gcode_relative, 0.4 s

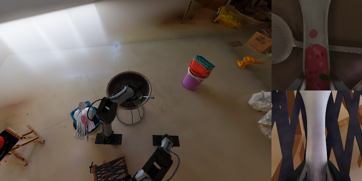R -300 97 306, -21 54 -82, 94 34 -1, 25. L 310 76 467, 18 20 -96, 37 -92 -13, 25. Camera -133 8 1352, 52 2 -85, 3 -100 0

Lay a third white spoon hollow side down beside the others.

T1 G91 G1 X0.3 Y0.8 Z10.4 A0.0 B0.4 C0.4 S40.6
T2 G91 G1 X-0.1 Y-0.2 Z9.3 A0.2 B-0.1 C0.0 S0.0
